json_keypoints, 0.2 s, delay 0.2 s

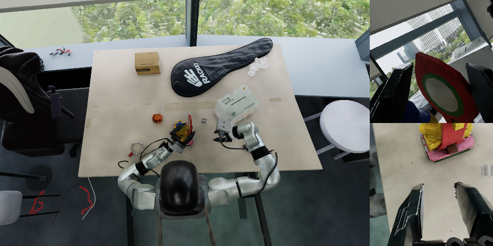R 244 -164 156, 8 69 -72, 96 -25 -13, 33. L 275 -45 191, 57 -75 33, -54 -65 -54, 54. Camera 3 -15 1039, 33 -2 -94, -6 -100 0
{"right": {"points": [234.3, -247.2, 242.6, 218.2, -157.9, 159.6, 268.9, -171.0, 152.5]}, "left": {"points": [206.0, 44.9, 151.4, 254.6, -69.3, 171.0, 294.6, -21.2, 211.0]}}

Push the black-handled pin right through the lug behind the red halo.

{"right": {"points": [205.4, -267.5, 241.1, 191.9, -187.4, 149.0, 238.9, -207.8, 139.2]}, "left": {"points": [206.1, 44.9, 151.4, 254.8, -69.1, 171.1, 294.5, -21.4, 210.9]}}
